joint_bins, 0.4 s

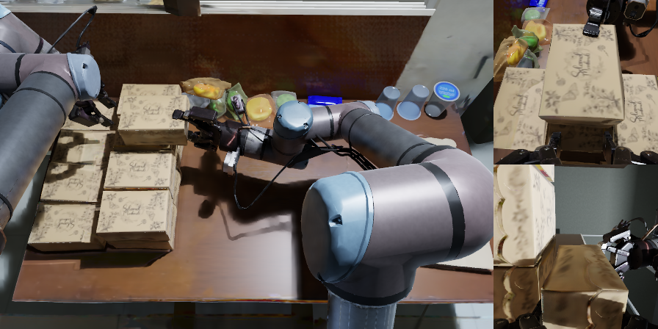R joints 100 -57 97 -44 24 -85, 576 173 190, 26 97 3, -1 -3 100, 73. L joints 90 -76 94 -109 -115 -92, 579 329 223, 2 -42 -91, -100 -5 1, 49. Camera 43 11 947, 49 -1 -87, 0 -100 1

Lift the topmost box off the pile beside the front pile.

128 120 128 128 128 135 211 131 127 120 139 128 132 144
